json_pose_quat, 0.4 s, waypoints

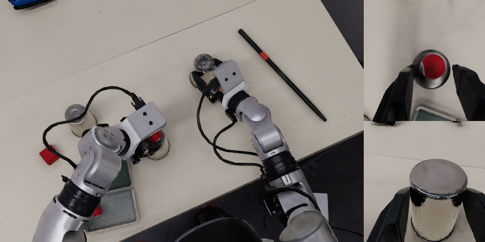R 411 -184 58, 94 21 -27, 22 -98 -1, 51. L 306 -10 101, 7 -56 -82, -99 -14 2, 39. Camera 81 29 939, 26 -12 -96, -43 -90 0
{"right": {"position": [0.411, -0.184, 0.058], "rotation": [0.069, -0.791, -0.085, -0.602], "gripper": 0.051}, "left": {"position": [0.306, -0.010, 0.101], "rotation": [0.201, 0.723, -0.624, 0.219], "gripper": 0.039}}

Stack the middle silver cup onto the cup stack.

{"right": {"position": [0.405, -0.165, 0.098], "rotation": [0.091, -0.787, -0.118, -0.599], "gripper": 0.009}, "left": {"position": [0.301, 0.018, 0.126], "rotation": [0.189, 0.722, -0.631, 0.213], "gripper": 0.040}}
